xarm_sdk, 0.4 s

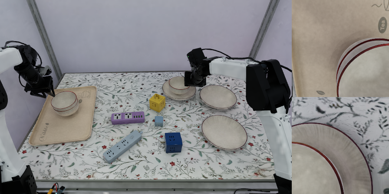R 558 -198 72, 59 6 -81, -1 -100 -9, 44. L 417 477 122, 23 -7 -97, 10 -99 9, 39. Camera -199 12 654, 75 3 -66, 1 -100 -2
right.set_servo_cartesian([558.3, -197.6, 72.2, -173.9, -35.7, -4.4])
right.set_gripper_position(401)
left.set_servo_cartesian([416.5, 476.8, 122.4, 174.6, -12.5, 7.2])
left.set_gripper_position(355)

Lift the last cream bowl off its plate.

right.set_servo_cartesian([569.1, -196.7, 63.1, -173.5, -36.3, -4.2])
right.set_gripper_position(398)
left.set_servo_cartesian([405.4, 479.5, 151.9, 175.3, -13.4, 7.1])
left.set_gripper_position(365)
